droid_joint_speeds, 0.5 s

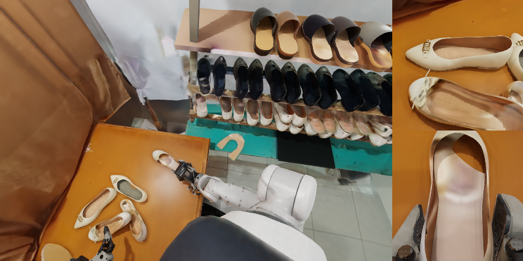R joints -113 -86 79 -106 -89 12 1, 383 -189 46, 95 0 -30, 0 -100 -1, 56. L joints 103 -80 -90 -123 77 -3 -25, 455 237 210, 96 -16 -24, -16 -99 2, 120. Camera 186 -81 953, 22 -35 -91, -84 -54 0

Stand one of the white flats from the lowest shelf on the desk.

[0.00, 0.00, 0.00, 0.00, 0.00, 0.00, 0.00, 0.87, 0.00, 0.00, 0.00, 0.00, 0.00, 0.00, 0.00, 0.00]
